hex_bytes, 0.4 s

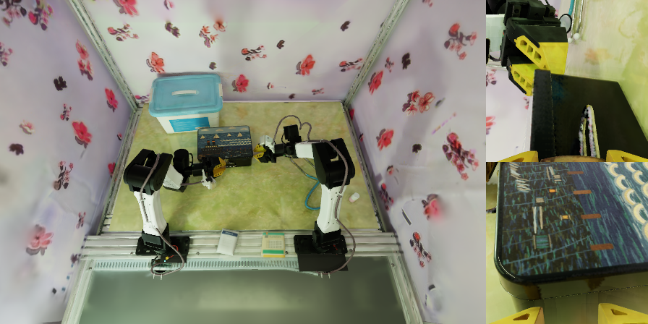R 59 884 552, -93 37 7, 5 -9 100, 23. L -85 876 482, 96 15 23, -10 97 -24, 29. Camera 950, 0 87 50, 100 0 0

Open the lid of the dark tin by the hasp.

7FF7FB801803807805C1B8087FC7FF7FC7F5808CAD
